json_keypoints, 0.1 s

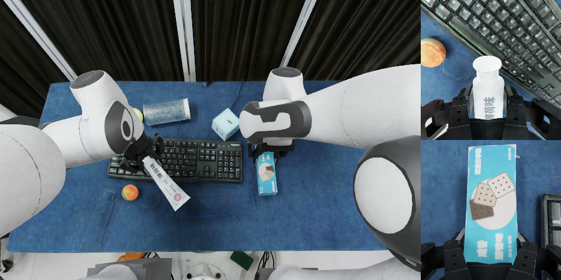R 379 -201 42, -38 0 -92, 0 100 0, 49. L 338 150 125, -26 -22 -94, 64 -76 0, 34. Camera 109 -15 873, 38 -1 -92, 0 -100 1
{"right": {"points": [425.3, -201.9, 153.3, 379.3, -235.8, 42.2, 379.6, -167.1, 42.4]}, "left": {"points": [368.3, 176.8, 237.7, 355.0, 129.5, 124.9, 320.1, 170.9, 124.7]}}

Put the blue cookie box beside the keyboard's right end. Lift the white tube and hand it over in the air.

{"right": {"points": [427.2, -200.2, 143.8, 381.7, -236.1, 32.8, 382.0, -164.1, 32.7]}, "left": {"points": [375.4, 159.9, 236.4, 352.7, 123.8, 123.7, 338.6, 138.1, 123.8]}}
